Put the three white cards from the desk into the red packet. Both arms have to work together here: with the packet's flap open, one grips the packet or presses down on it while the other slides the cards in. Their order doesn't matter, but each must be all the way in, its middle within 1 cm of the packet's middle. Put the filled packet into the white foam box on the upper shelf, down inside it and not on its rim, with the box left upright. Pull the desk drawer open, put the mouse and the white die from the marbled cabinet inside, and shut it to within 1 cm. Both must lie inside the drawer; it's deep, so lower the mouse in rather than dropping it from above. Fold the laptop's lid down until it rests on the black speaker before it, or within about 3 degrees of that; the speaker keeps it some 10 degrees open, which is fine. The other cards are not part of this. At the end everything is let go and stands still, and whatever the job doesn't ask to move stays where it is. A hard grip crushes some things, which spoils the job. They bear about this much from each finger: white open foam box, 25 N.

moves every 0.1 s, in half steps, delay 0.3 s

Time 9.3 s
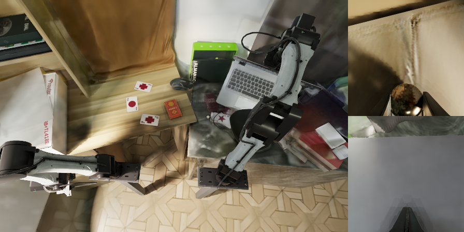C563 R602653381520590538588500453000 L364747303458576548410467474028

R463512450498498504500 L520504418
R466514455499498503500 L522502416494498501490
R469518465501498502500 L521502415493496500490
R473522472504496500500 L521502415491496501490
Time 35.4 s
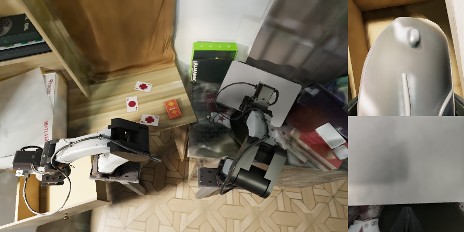C563 R592689363532573561589500454000 L384697287453588497486496599071

L496576474493486488490
L489580474492490491490
L486594473492492486490
L504580476492492484490
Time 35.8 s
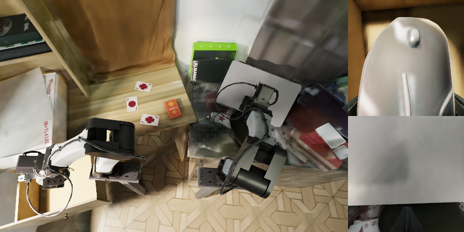C563 R592689363532573561589500454000 L378708285452587495480494598071

L506582480492494484490
L502586480493494488490
L502602480493494485490
L518584484494496483490
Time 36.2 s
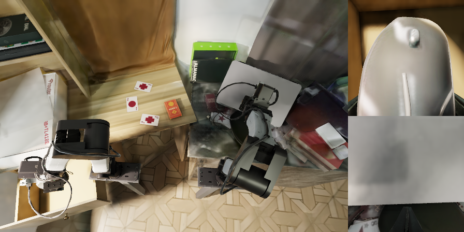C563 R592689363532573561589500454000 L373718283451587494479494598071

L524584485492496484490
L520588487493496488490
L526606489493496485490
L536588490494496483490
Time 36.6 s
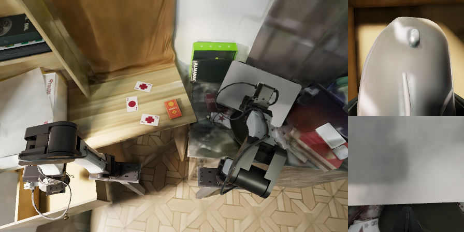C563 R592689363532573561589500454000 L370730282452587494478494597071

L536586490492496484490
L526588489493498488490
L531604490493498485490
L529582489493498485490
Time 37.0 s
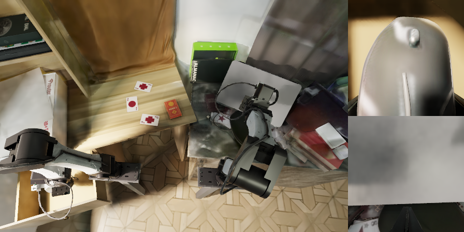C563 R592689363532573561589500454000 L369742282451587494477494597071

L516578488492496491490
L511582487491496494490
L516600488492496491490
L526578489493496488490
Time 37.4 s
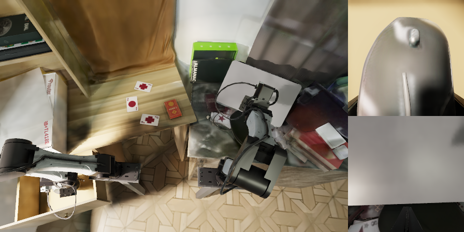C563 R592689363532573561589500454000 L371754282454588494477495597071

L524562490494496490490
L519554489491498494490
L519544489491498494490
L527534491494496490490
